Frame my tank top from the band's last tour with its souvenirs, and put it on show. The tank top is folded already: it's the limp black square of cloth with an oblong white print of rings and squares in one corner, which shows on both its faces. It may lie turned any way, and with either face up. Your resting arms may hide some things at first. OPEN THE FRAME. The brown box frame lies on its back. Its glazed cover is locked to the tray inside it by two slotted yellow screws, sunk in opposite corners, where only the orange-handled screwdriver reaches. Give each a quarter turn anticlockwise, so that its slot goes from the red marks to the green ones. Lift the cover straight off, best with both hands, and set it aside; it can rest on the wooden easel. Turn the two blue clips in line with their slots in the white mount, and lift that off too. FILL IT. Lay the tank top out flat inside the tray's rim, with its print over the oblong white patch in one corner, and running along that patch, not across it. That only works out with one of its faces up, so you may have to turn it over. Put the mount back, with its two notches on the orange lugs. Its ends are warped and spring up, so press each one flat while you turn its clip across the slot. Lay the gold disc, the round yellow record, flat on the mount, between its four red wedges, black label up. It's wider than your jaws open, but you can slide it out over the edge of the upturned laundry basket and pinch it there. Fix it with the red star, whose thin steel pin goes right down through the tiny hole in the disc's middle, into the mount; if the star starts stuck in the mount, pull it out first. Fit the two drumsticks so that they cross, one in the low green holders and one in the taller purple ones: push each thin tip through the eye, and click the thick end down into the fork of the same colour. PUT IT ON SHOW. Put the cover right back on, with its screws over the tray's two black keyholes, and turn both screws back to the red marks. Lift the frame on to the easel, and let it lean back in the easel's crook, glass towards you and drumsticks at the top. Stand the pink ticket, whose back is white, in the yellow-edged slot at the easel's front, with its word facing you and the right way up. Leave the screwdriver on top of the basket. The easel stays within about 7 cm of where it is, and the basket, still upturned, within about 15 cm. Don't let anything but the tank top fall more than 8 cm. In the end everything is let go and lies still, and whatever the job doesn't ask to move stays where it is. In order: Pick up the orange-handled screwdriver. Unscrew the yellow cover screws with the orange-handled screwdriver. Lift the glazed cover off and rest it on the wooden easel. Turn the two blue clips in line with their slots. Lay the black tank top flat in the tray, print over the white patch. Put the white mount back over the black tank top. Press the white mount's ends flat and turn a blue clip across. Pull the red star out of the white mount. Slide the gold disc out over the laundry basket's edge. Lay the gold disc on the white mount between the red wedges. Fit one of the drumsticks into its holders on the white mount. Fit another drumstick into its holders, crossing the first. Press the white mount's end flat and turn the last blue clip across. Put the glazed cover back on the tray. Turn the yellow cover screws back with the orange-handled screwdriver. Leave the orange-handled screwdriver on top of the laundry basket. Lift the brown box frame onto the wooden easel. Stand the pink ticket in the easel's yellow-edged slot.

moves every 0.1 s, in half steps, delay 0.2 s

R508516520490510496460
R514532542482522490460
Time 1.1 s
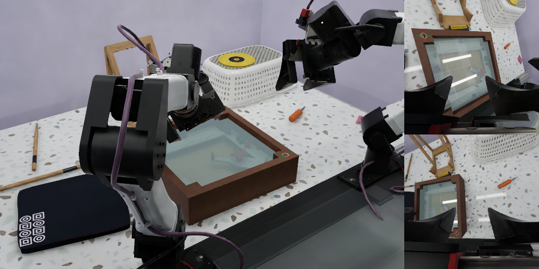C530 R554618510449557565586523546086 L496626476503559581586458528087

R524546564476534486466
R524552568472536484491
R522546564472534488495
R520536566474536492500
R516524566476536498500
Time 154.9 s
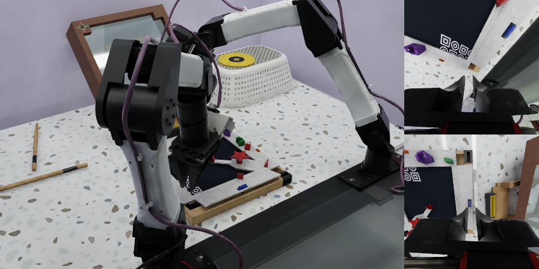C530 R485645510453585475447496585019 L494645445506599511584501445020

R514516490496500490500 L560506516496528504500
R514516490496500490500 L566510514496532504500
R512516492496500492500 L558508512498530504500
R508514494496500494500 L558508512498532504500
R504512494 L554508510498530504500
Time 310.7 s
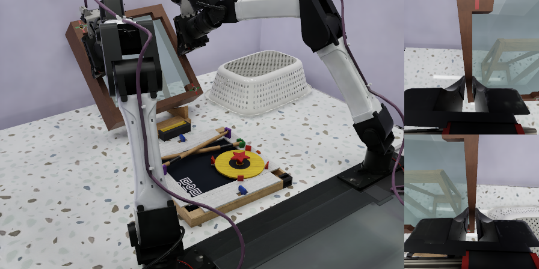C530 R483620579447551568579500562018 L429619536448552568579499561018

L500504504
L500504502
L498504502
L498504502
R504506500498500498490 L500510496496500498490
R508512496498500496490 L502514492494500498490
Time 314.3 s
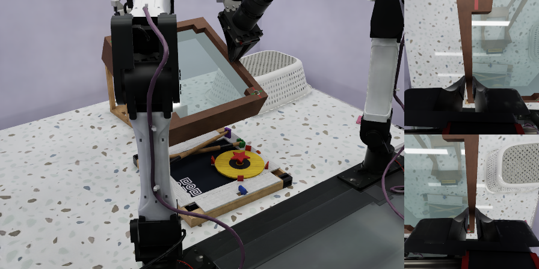C530 R521608528465581547581501559018 L465606487465581546581502558018

R550500410476506486490 L544500410478506478490
R544498418478506488490 L540500416482506480490
R542508412476508488490 L540512416480506478490
R540520406474508486490 L538526416480506476490
R538526408474508488490 L536530420480506476490
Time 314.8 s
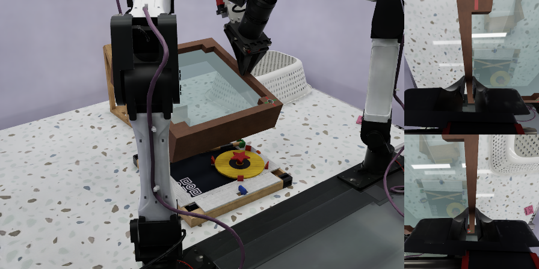C530 R526612517474589537583501556018 L469609479473589536583503556018

R536542406476510486490 L532544420480506476490
R532546410478510486490 L528548428484506478490
R530542416482510488490 L526546436488506478490
R526530432490508492490 L522536444494504484490
R522518446494504494490 L518526452498502486490
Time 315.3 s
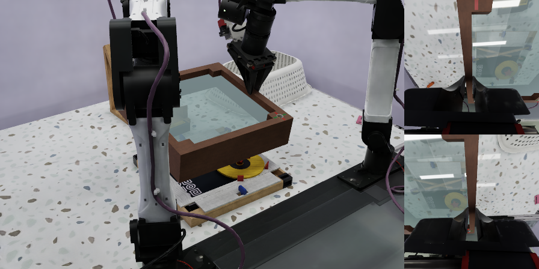C530 R531621504485596525585500553018 L471620468484596524585501552018

R520510456498502496490 L516518456502498490490
R516504464 L514510458502498492490
R516500468502500498490 L512506462502498494490
R516498472 L512504466502498494490
R518498474 L510504466502498494490
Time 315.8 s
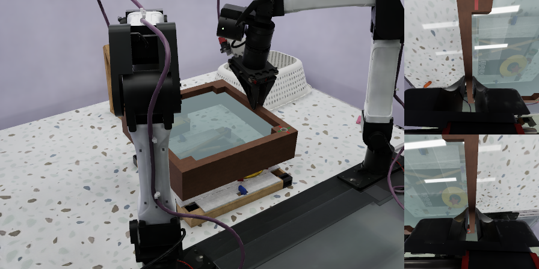C530 R532626498489597522586498552018 L472627463488597522586499551018

R518498474502500498490 L510506464500498494490
R518498474 L510506464500498494490
R520494476 L510502466500498494490
R518494478 L510498468
R518490480 L510496470
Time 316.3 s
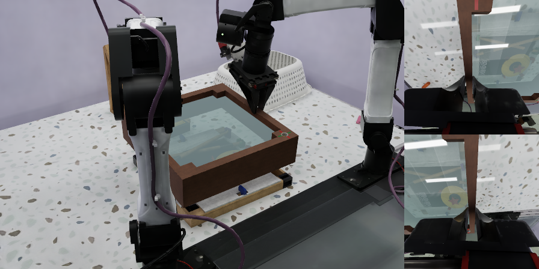C530 R532628497490597523586496552018 L473629462489597522586498551018

R518488482 L512492472
R518488482 L512492472
R518488482 L510492472
R518488484 L510492472
R516488490 L510492474500496496490
